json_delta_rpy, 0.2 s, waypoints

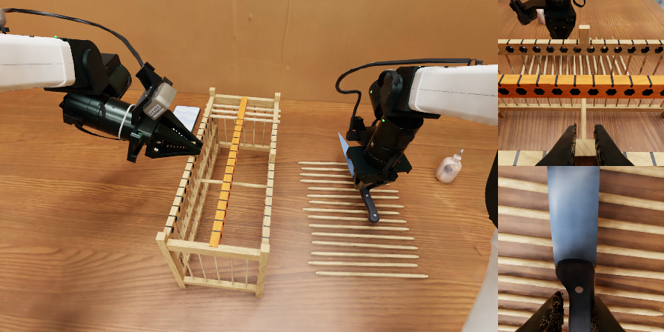R 399 -253 56, 6 0 -100, 18 -98 1, 19. L 351 82 187, -4 -92 -38, -100 4 1, 12. Camera 23 -31 523, 66 3 -75, 7 -100 2

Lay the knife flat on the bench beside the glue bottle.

{"right": {"position": {"x": 7.4, "y": -12.5, "z": 32.6}, "rotation": {"roll": 0.0, "pitch": -4.3, "yaw": -0.9}, "grip": 0.00}, "left": {"position": {"x": 0.1, "y": -0.2, "z": -7.3}, "rotation": {"roll": 2.5, "pitch": -0.1, "yaw": 0.0}, "grip": 0.00}}
